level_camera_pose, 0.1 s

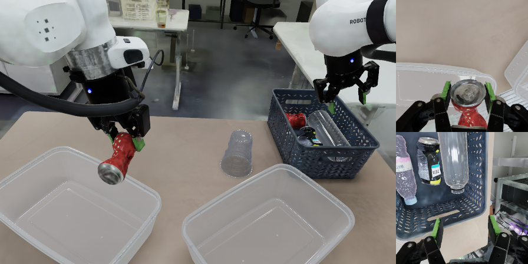R 403 356 604, 41 91 2, 91 -41 3, 70. L -123 376 440, 22 98 0, 91 -20 -37, 50. Camera 573, 4 61 79, 100 -6 0
R601589401541591502591459503070 L469594360522598500591480463050

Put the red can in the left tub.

R604595401553585502585447502069 L464596354513599500590488459010
